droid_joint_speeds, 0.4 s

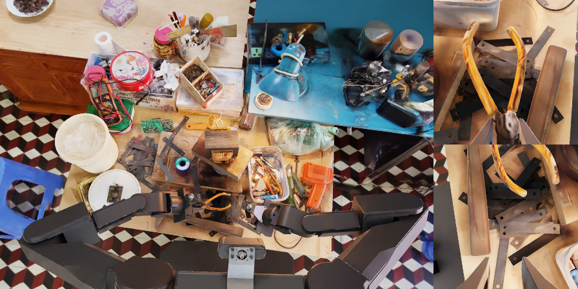R joints -55 47 100 -137 -51 -24 49, 227 -59 152, 16 54 -82, 95 -32 -2, 24. L joints 34 -58 -72 117 46 -22 -25, 259 105 117, 9 -76 -65, -99 -14 2, 19. Camera 49 50 1267, 35 0 -93, 3 -100 1

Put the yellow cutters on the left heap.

[0.10, 0.05, -0.21, 0.03, -0.18, -0.19, 0.07, 0.74, -0.12, -0.27, 0.07, 0.01, 0.05, 0.19, 0.16, 1.00]
